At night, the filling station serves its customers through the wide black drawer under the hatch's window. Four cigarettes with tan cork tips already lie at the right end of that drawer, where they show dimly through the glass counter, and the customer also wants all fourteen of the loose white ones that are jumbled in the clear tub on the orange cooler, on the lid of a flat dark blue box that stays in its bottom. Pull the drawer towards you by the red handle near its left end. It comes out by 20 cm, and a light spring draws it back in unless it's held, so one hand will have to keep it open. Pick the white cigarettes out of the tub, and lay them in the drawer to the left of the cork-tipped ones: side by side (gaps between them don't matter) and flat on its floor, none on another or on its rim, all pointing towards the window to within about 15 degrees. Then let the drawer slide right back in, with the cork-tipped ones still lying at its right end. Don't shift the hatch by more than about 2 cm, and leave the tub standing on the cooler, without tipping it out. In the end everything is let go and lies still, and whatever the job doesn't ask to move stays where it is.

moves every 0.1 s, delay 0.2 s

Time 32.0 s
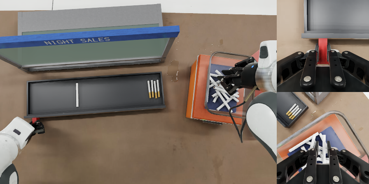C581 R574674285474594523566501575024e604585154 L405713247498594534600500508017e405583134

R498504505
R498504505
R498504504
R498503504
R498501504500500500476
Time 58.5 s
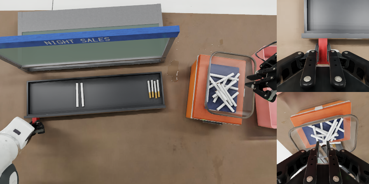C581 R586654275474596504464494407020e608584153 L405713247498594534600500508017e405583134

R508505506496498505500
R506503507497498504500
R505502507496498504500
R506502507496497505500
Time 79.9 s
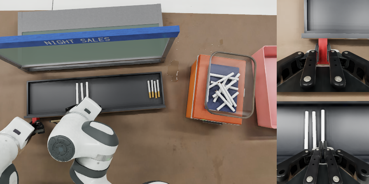C581 R454715266497591541600500507007e549622173 L405713247498594534600499508017e405583134

hold
hold
R500500500500500500514
R500500500500500500507
R500500500500500500507
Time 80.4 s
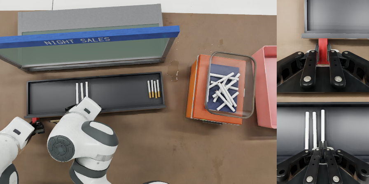C581 R454715266497591541600500507007e549622173 L405713247498594534600499508017e405583134

hold
hold
hold
hold
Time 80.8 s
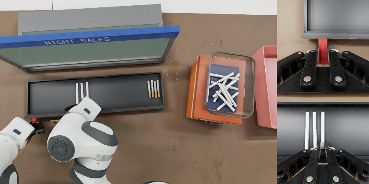C581 R454715266497591541600500507013e549622173 L405713247498594534600499508017e405583134

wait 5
R500488500
R500476500
R503470499498493498500
R506467498496485496500
R516467497494478495500
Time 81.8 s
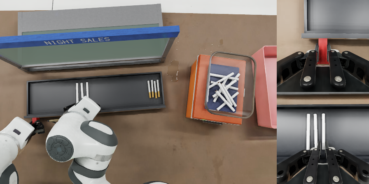C581 R453712267497591542600500507013e550621174 L405713247498594534600499508017e405583134

R524466497493474495500
R535465496492473495500
R544465492490472494500
R556463489489472494500
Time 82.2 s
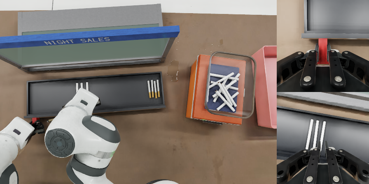C581 R457702271494592539595494529013e555617175 L405713247498594534600499508017e405583134

R563460487489472495500
R562463485491475496500
R558468483492479497500
R552473481492481498500
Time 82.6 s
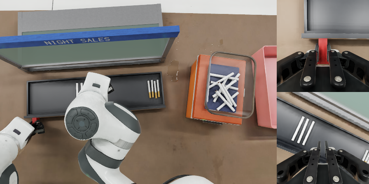C581 R474690276491595531583490555013e566608176 L405713247498594534600499508017e405583134

R538482479493486499500
R537483480493487499500
R538483482494487499500
R542480484493486499500
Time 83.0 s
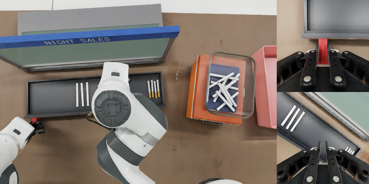C581 R485684276491596527575489565013e574602174 L405713247498594534600499508017e405583134

R536482484494489500500
R537481484494487500500
R538481484494485500500
R542479484493483499500
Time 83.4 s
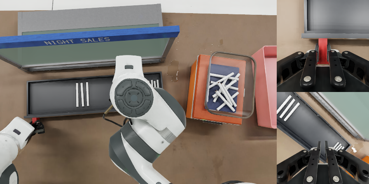C581 R496679278492597523568488573013e579598173 L405713247498594534600499508017e405583134

R534483484494486500500
R535483484494485500500
R535483484493483500500
R539482484493481500500
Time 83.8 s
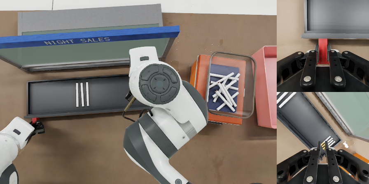C581 R507674279493598519557488581013e584595171 L405713247498594534600499508017e405583134

R543481486492480500505
R544480488493480500505
R542481488493480500505
R540482489493480500500
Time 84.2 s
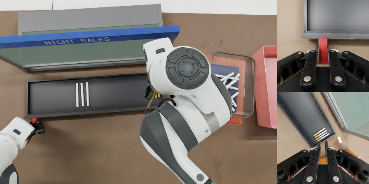C581 R521669280494599513542490590018e588593170 L405713247498594534600499508017e405583134

R539482490493479500500
R536483490493480501500
R536484492493479501500
R538485492493478501500
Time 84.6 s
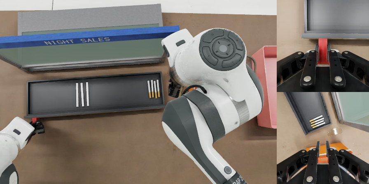C581 R535665281498600508524493597018e592592170 L405713247498594534600499508017e405583134

R534487492493480501500
R535488493493479501500
R536489493493479501500
R532491494494480501500
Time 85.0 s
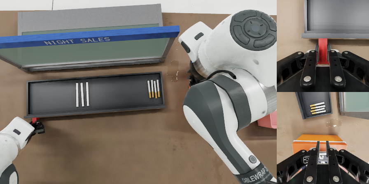C581 R550661283501600502504498600018e595592170 L405713247498594534600499508017e405583134

R534493496494479501500
R536494497494478500500
R533496497494480500500
R532498499495480499500
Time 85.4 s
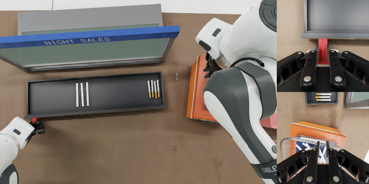C581 R562659283503600497485503599018e597592171 L405713247498594534600499508017e405583134

R529500500495481499500
R526501500496482499500
R522502501496484499500
R515502500497488499500
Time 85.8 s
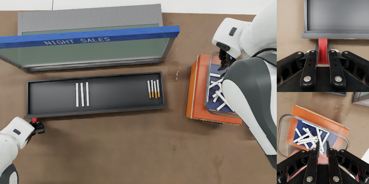C581 R571659284506600495472507596018e598592172 L405713247498594534600499508017e405583134

R512502499497489499500
R509502499497490500500
R509501498497491500500
R509501499497491500500
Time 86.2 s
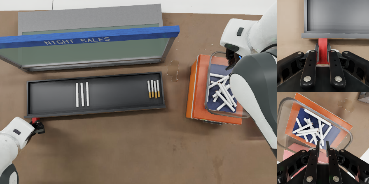C581 R576659285508599494464509593018e599593173 L405713247498594534600499508017e405583134

R509501499497491500500
R509502499497491500500
R508502499497492500500
R505502498498493501500
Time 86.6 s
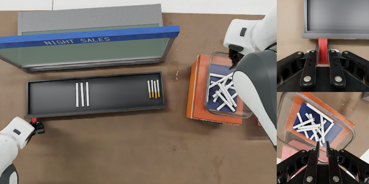C581 R579660285510599493459511591018e600593173 L405713247498594534600499508017e405583134

R502501498498494501500
R500500497498495501500
R499500497498496501500
R499500497498496501500
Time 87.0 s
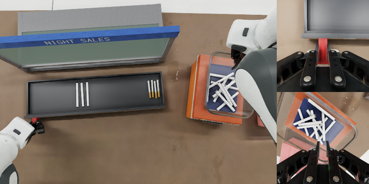C581 R581660286510599492458511590018e600593174 L405713247498594534600499508017e405583134

R499501497498496501500
R499501498499497501500
R498501498
R498500499
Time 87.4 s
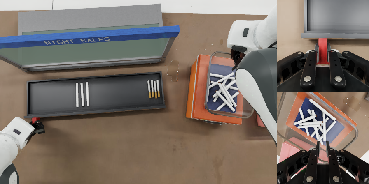C581 R581660285510599492455512589018e600593174 L405713247498594534600499508017e405583134

R498500499
R498500499
R498500499
R498500499
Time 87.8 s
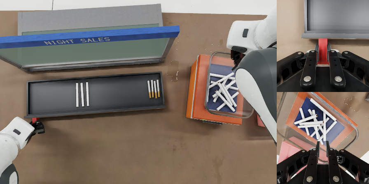C581 R581660285510599491455512588018e600593174 L405713247498594534600499508017e405583134

R498511499
R498522498
R498522499
R498526499500500501505
R498525499501500501505
R498524499501500501505
R498520498
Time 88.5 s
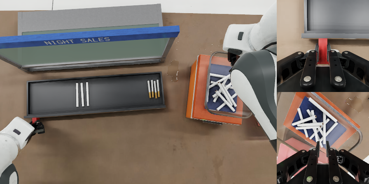C581 R581666285510599490454514588023e600594175 L405713247498594534600499508017e405583134

R499518498
R499515498
R499513499
R499512498
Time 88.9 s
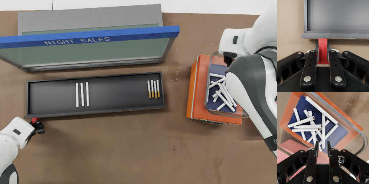C581 R581672285510599490454514588024e600594175 L405713247498594534600499508017e405583134

R499512498
R500512498
R500510499
R499507499
